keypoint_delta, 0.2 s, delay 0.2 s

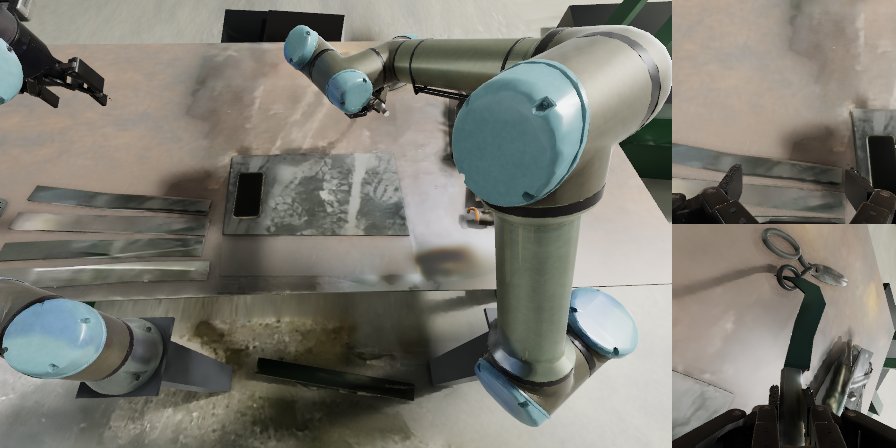R 118 591 716, 60 72 36, 55 -69 47, 22. L -484 421 510, -2 95 31, 100 0 4, 87. Camera 749, 1 87 50, 100 -1 0

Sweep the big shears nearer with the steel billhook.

R503424507512485510488515490 L500500500505500500496500500
